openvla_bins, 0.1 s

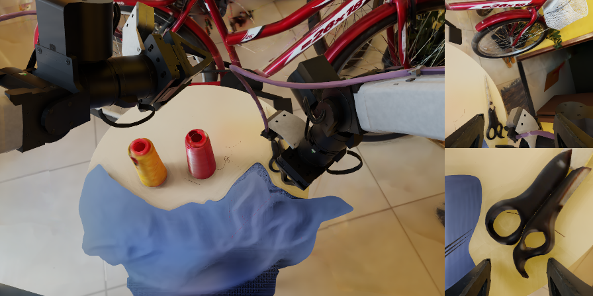R 137 44 612, -15 43 89, 73 -56 40, 44. L -43 -120 498, 69 -27 67, 57 -35 -74, 53. Camera 565, -4 -52 -85

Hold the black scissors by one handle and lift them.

128 128 128 128 128 128 116 128 128 128 128 128 128 148
